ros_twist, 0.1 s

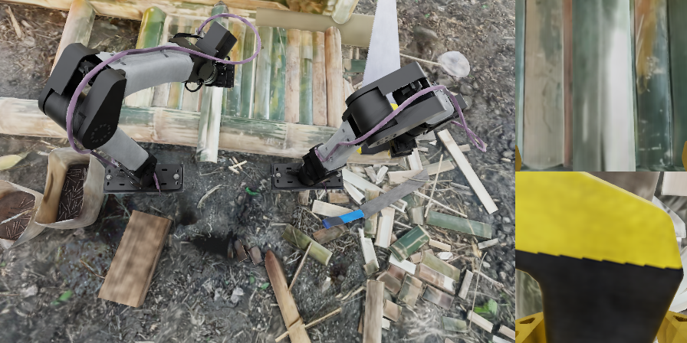R 89 -478 195, 2 -8 -100, -99 -13 -1, 53. L 283 48 235, 48 -5 -87, -7 -100 2, 86. Camera -210 2 988, 26 -10 -96, -4 -99 9

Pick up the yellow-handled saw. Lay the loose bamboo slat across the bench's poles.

right_twist: {linear: {x: 0.000, y: -0.003, z: -0.045}, angular: {x: 0.08, y: 0.21, z: 0.05}}
right_gripper: {position: 0.012}
left_twist: {linear: {x: 0.000, y: 0.000, z: 0.000}, angular: {x: 0.00, y: 0.00, z: 0.00}}
left_gripper: {position: 0.086}
